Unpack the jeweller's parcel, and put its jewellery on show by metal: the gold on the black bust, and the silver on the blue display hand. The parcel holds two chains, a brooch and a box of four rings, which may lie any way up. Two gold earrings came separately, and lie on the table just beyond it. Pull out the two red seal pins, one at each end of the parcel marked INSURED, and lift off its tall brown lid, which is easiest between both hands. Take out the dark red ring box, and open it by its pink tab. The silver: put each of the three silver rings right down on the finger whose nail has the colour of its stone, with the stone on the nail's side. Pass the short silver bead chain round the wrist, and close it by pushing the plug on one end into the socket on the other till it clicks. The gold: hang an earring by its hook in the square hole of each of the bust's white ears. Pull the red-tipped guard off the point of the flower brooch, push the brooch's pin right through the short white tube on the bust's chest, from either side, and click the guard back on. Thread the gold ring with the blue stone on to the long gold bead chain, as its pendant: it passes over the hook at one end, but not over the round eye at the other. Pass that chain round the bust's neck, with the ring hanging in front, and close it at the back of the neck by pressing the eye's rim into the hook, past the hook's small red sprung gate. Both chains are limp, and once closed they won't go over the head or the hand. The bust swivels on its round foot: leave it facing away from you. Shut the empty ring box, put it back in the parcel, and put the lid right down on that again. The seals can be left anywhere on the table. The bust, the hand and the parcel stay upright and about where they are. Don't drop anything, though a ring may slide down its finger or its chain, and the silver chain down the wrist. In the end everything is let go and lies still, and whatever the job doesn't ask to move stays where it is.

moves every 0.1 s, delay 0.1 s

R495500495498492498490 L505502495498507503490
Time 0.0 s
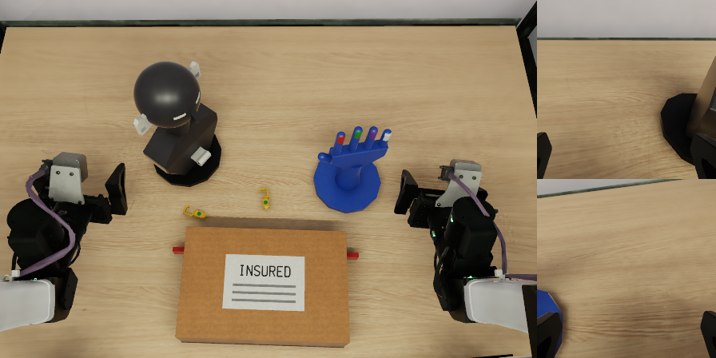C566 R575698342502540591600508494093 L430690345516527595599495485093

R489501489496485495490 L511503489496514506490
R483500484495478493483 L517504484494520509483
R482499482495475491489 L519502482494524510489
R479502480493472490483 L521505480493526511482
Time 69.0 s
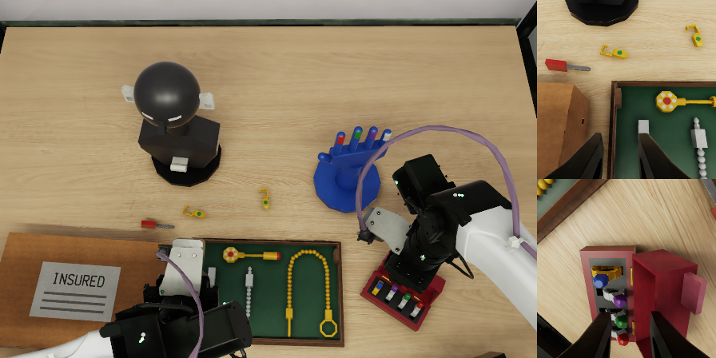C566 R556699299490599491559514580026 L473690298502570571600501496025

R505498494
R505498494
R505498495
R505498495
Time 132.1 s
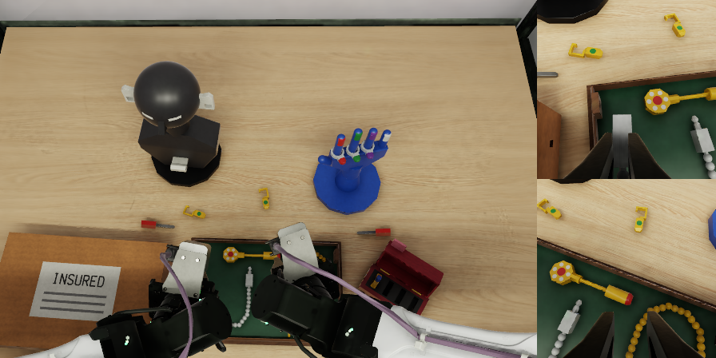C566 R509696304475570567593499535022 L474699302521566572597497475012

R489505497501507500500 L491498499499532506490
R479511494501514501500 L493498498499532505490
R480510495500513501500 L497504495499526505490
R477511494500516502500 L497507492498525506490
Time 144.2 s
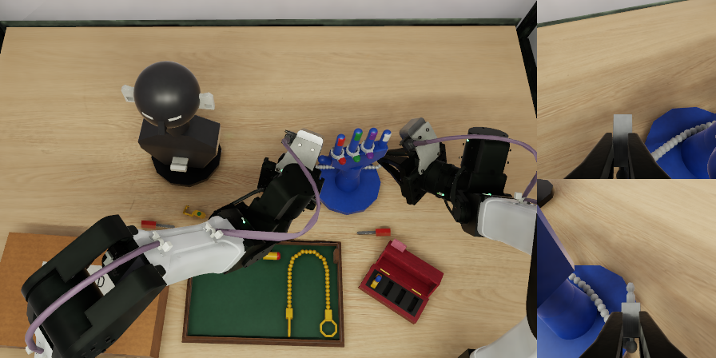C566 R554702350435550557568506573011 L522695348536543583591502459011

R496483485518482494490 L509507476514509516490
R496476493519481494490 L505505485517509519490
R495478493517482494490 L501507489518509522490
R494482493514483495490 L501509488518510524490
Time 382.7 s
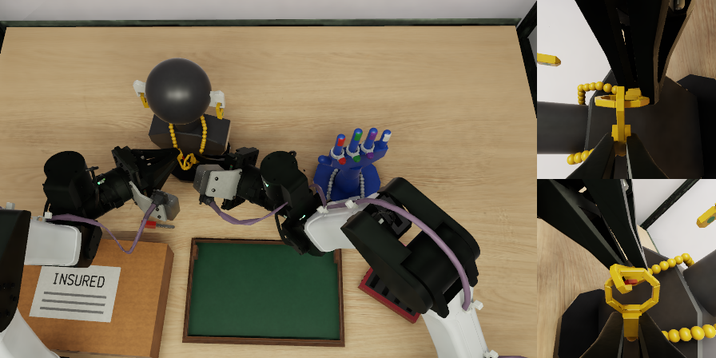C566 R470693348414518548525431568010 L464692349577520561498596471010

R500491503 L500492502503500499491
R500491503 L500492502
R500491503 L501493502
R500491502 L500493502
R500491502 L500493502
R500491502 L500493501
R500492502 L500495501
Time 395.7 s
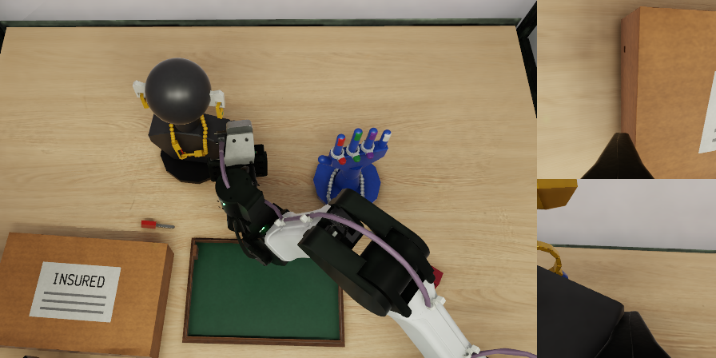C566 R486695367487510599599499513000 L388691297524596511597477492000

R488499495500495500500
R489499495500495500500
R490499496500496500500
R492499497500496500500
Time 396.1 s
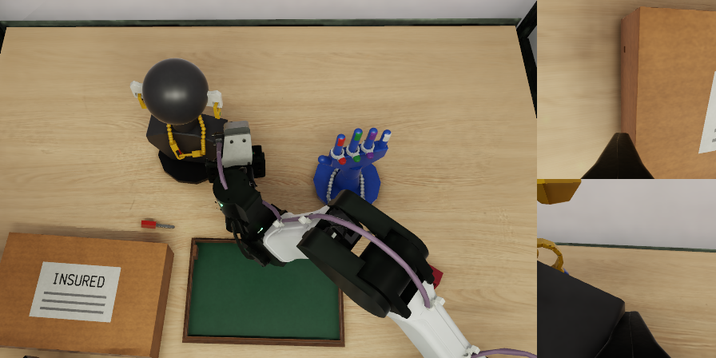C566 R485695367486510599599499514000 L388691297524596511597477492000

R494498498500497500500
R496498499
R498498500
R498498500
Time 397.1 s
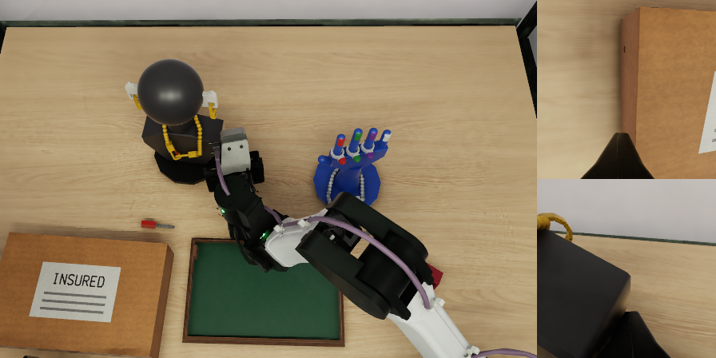C566 R483701362475516596597496525000 L388691297524596511597477492000

R537472475505508504500
R533467483507511506500
R541469485504510505514
R553476488500510503506
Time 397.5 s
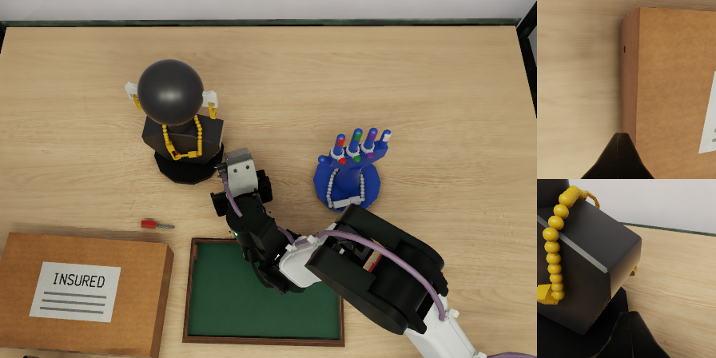C566 R483698351468515594595497532001 L388691297524596511597477492000

R563483487496510501505
R564482488494508501500
R565487490492507500506
R571496490490506498506
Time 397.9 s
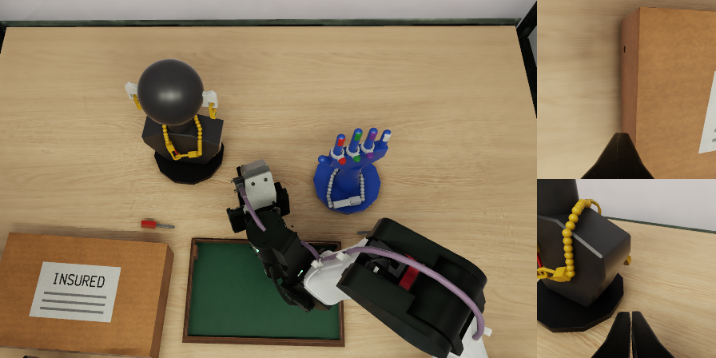C566 R493694342463522590593498538004 L388691297524596511597477492000

R561500497492508498500
R559503495491506497500
R558504493490505496500
R565507487488503494500
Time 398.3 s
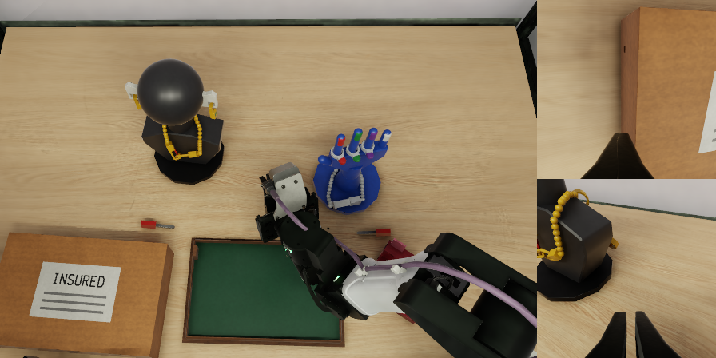C566 R503694337458532585590500544007 L388691297524596511597477492000

R568504487487503494508
R566505485486501493508
R562511485486501492505
R563517482484499489500
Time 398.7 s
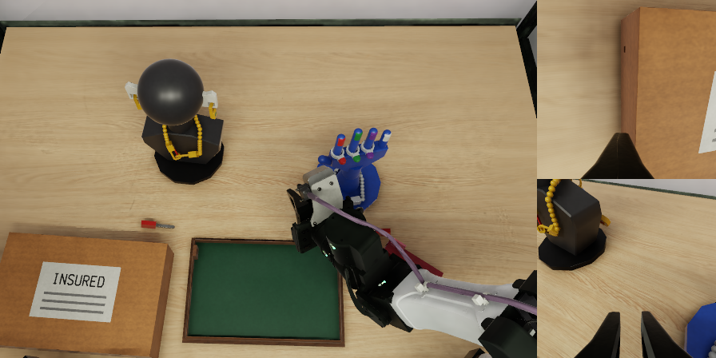C566 R517690331452541577586506550015 L388691297524596511597477492000

R563521479483497487500
R557524482484498487500
R557524479482496486508
R557528476480494486508
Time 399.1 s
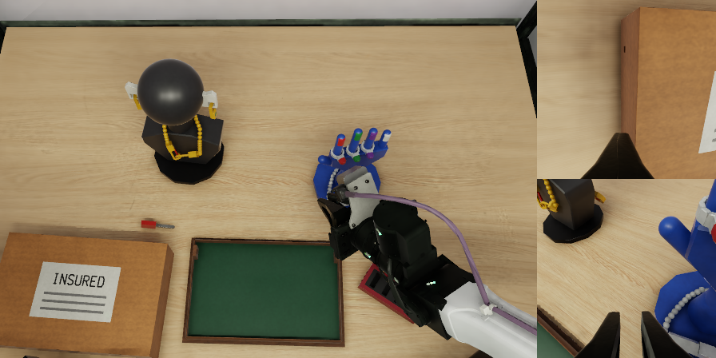C566 R528689326447552567582510557017 L388691297524596511597477492000

R549526481483497487505
R546518483484495488500
R543513483484492488500
R547513484481490487500
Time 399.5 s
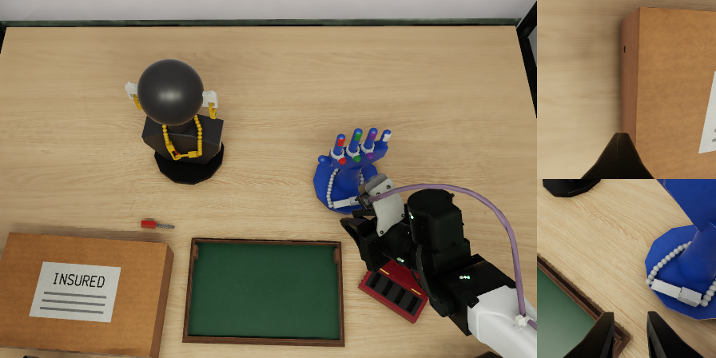C566 R537693320446565553577514562022 L388691297524596511597477492000

R550513484480489486500
R544517480477486486500
R541521477475485487500
R533519478481489489500
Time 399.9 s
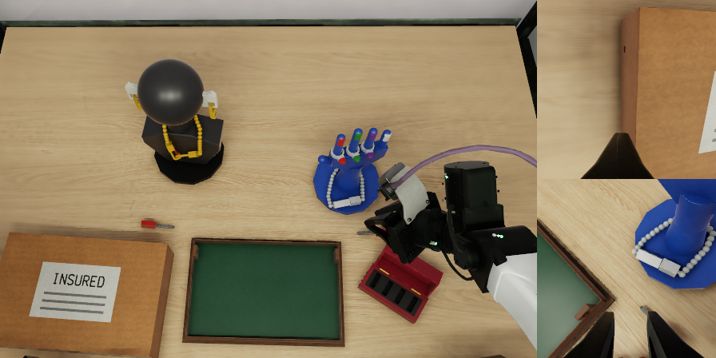C566 R547692319445577532569522569022 L388691297524596511597477492000

R531517478481489489500
R529515479482489489500
R529513486484492489500
R530514487484492489500
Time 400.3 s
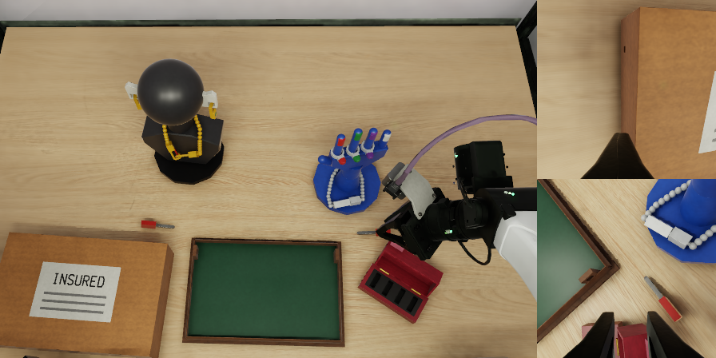C566 R550693317445582515562528573022 L388691297524596511597477492000

R529513484483492489500
R530512485483492488500
R532513486482492487500
R533513484481491486500
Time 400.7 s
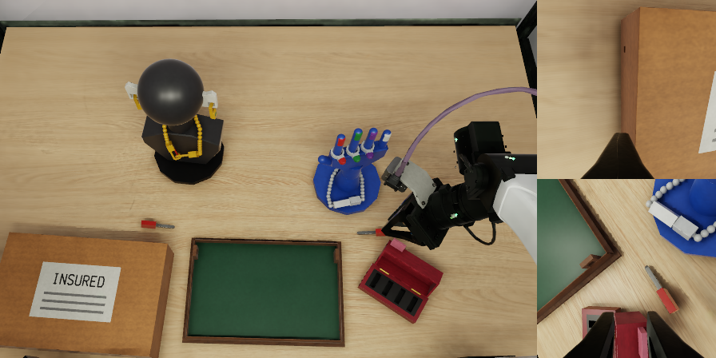C566 R552694317446584499554535576022 L388691297524596511597477492000

R534513483480491486500
R531512483484494487500
R529511481488496489500
R527509481491499490500
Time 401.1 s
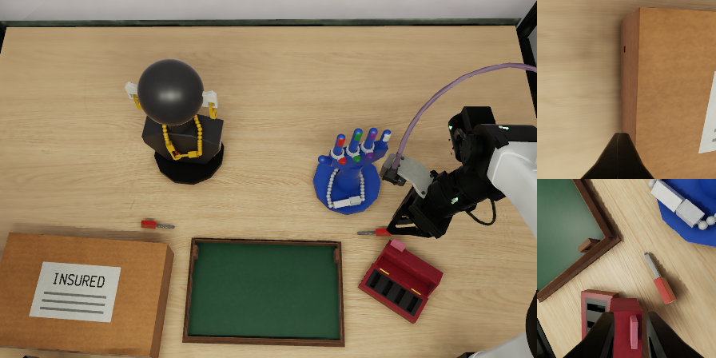C566 R555695317450585486550541576022 L388691297524596511597477492000

R525508484493500490500
R525508487494501490500
R524508488494501490500
R522508489495500491500
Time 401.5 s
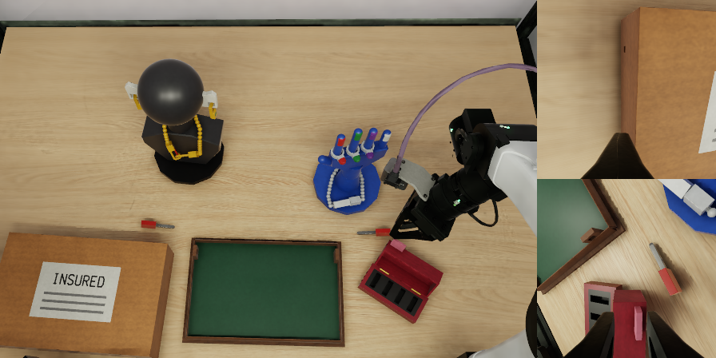C566 R557695316452586484551542575022 L388691297524596511597477492000

R516507490496499493500
R510506493497499495500
R505505495498499497500
R502504497
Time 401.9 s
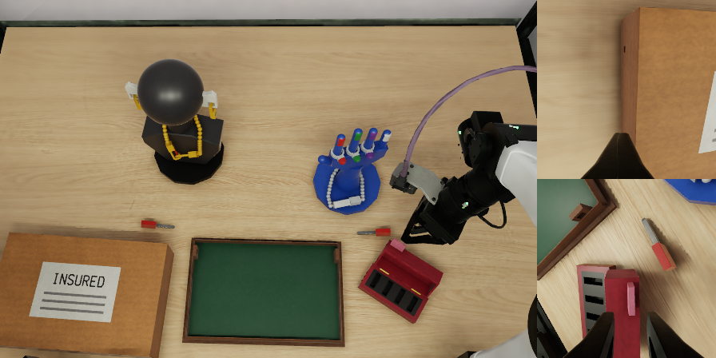C566 R561696314457588482553541574022 L388691297524596511597477492000

R501503498
R500502498
hold
hold
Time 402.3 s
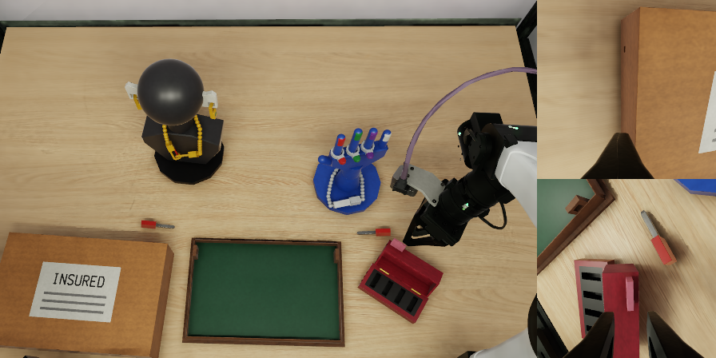C566 R561697313458589481553541574022 L388691297524596511597477492000

hold
hold
R499499501
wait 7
R496505501
R493509500
R492512500
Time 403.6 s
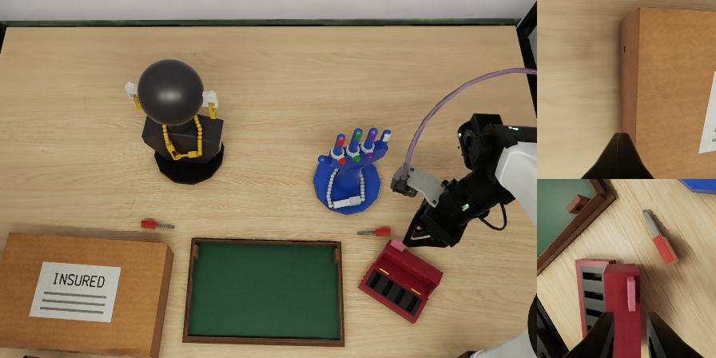C566 R561697313457588480553542574022 L388691297524596511597477492000

R492512501
R492511503
R492510503
R492510503
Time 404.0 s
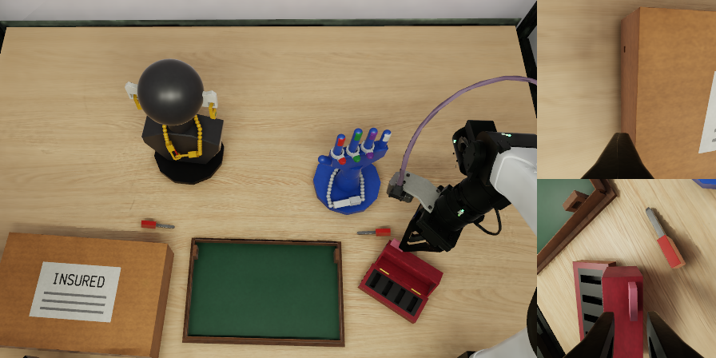C566 R560700312457588480552542574022 L388691297524596511597477492000

R492511503
R493509503
R494507503
R495504504
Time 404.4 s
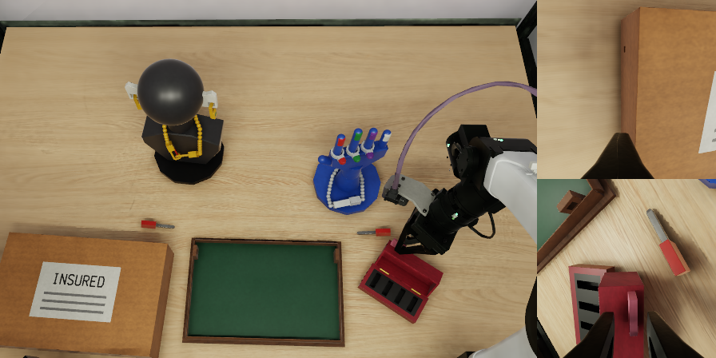C566 R559702311457588480552542574022 L388691297524596511597477492000

R496502504
R496502503
R496502502
R496502502
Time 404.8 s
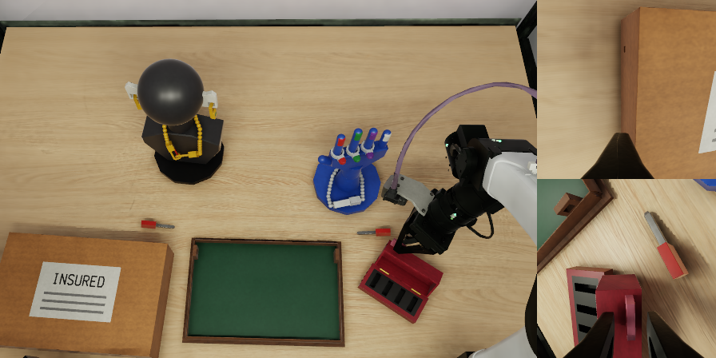C566 R558703312457588481552542574022 L388691297524596511597477492000

R498501501
hold
hold
hold
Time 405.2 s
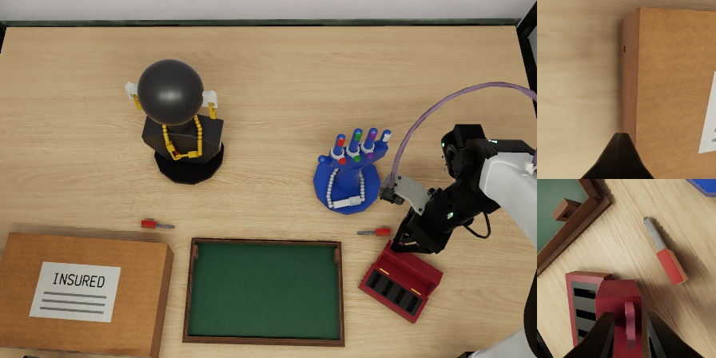C566 R558703312457588481553541574022 L388691297524596511597477492000

hold
R500500500500499500478
R500500500500499500478
R500500500500499500488
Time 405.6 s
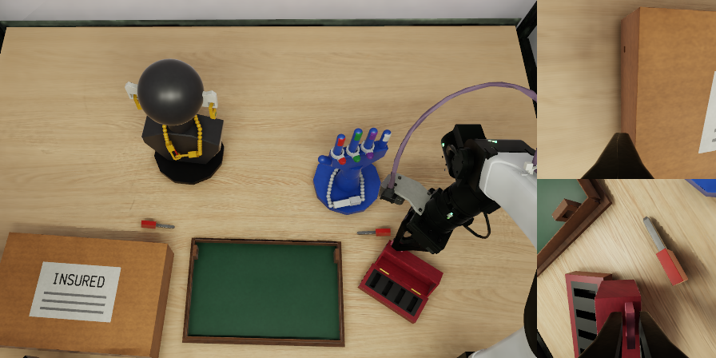C566 R557703312457588481553542574005 L388691297524596511597477492000

R501500500500499499495
R501500500500500499495
R501500500500500499495
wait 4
R501492500503501499495
R501483501505502499496
R499477497510501495496
R497472493515501490496
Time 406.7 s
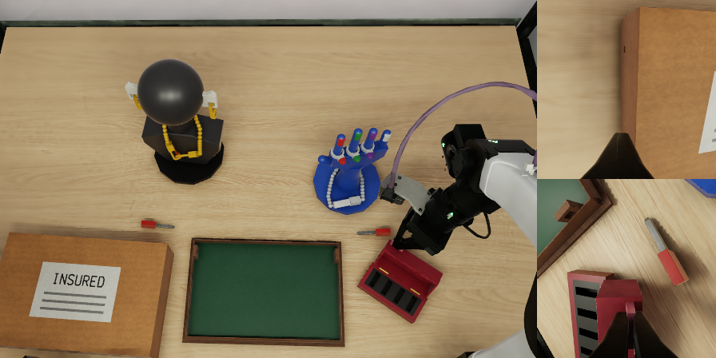C566 R558702313458589483554539575005 L388691297524596511597477492000

R495473489518500486496
R494477487519501484496
R496485490519503484496
R498492493520505483496
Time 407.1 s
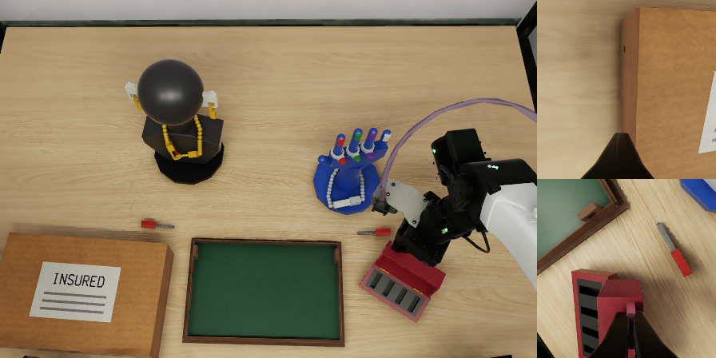C566 R555695308469595497553520582005 L388691297524596511597477492000

R500494497522506484496
R500494501525507484496
R500493504527507484496
R500494505527507484496
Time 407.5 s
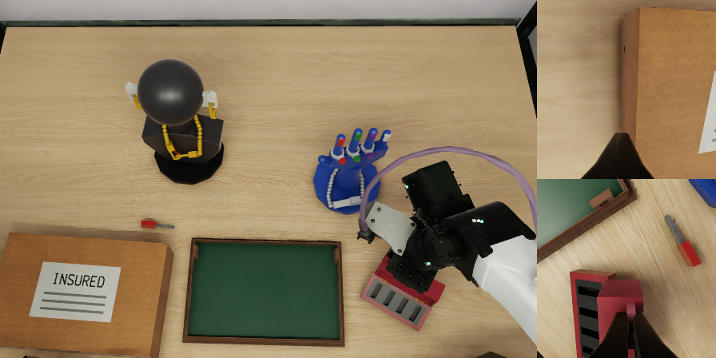C566 R552694303485598514552496585005 L388691297524596511597477492000

R501495505527508484496
R502496505527509485496
R502497505528509485496
R503496505529509485496
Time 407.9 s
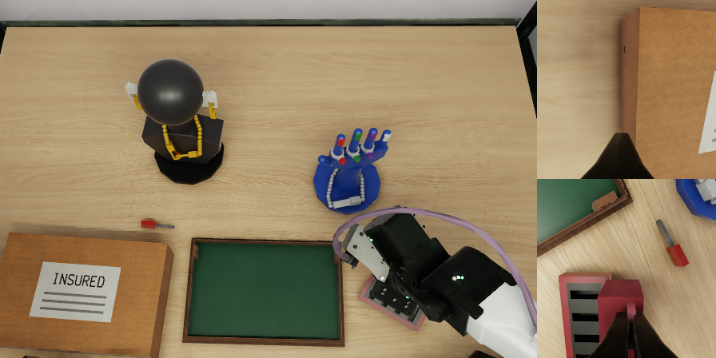C566 R549695299500593537547467582005 L388691297524596511597477492000

R503496505530509486496
R503495506531509487496
R503495506532508488496
R502495506533507489496
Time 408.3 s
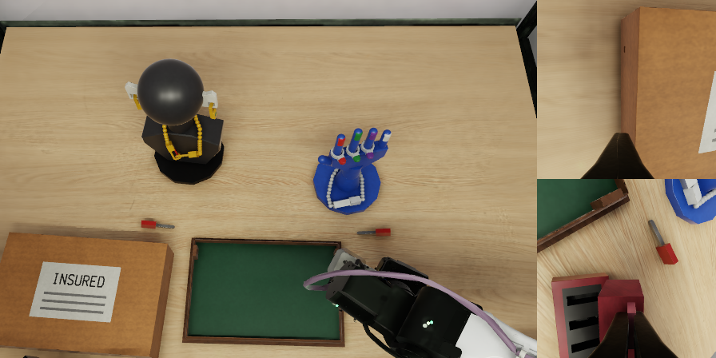C566 R548697296513581557539443573005 L388691297524596511597477492000

R503496507530507491496
R503497508527507493496
R505498510520508496496
R505501510515508498496
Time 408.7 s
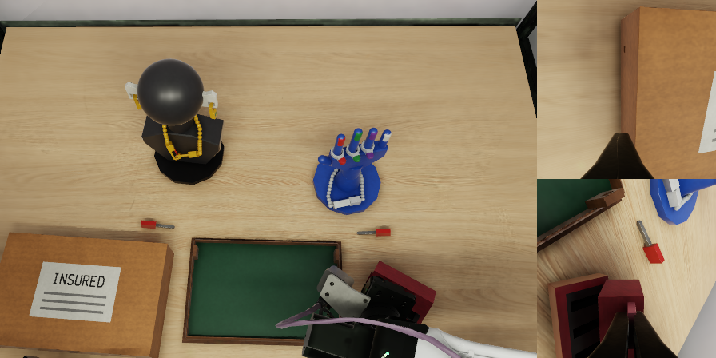C566 R547699296522566572531426559005 L388691297524596511597477492000

R506500508510507500522
R505499506507505501522
R504498505505503502519
R502496505505502503500
